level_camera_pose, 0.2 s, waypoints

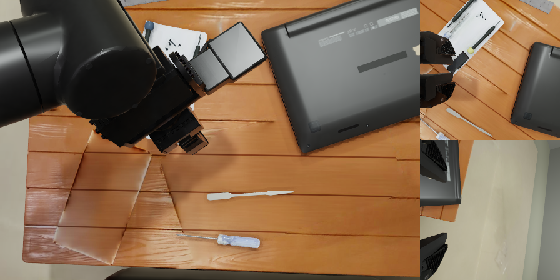R 348 653 202, -18 56 81, 97 -3 23, 82. L -90 759 99, 5 100 3, 56 0 -83, 14. Camera 836, -7 99 10, 100 7 0
R587663300482556581597497523082 L478690275505600503556500417014

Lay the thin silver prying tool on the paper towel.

L484689264503600500531499405014
